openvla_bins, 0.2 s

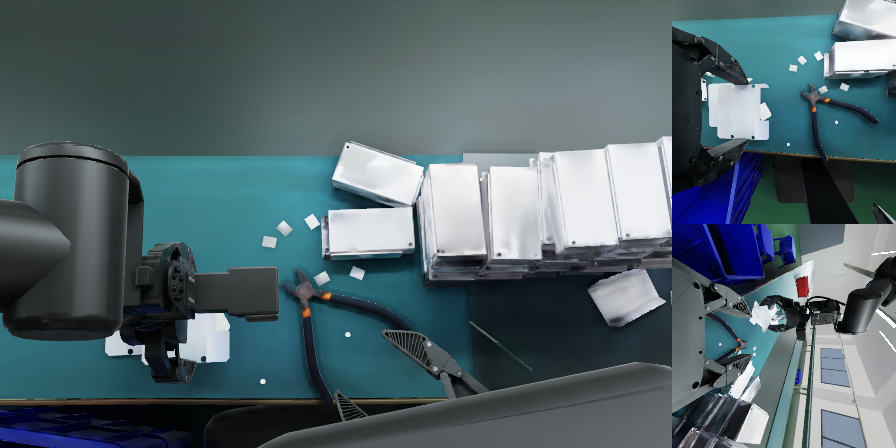R 31 137 702, -75 -53 39, 63 -76 18, 71. L -169 109 798, 3 25 97, 4 97 -25, 98. Camera 836, 0 -22 -97

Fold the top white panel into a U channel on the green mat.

128 128 128 128 128 128 166 128 128 128 128 128 128 206
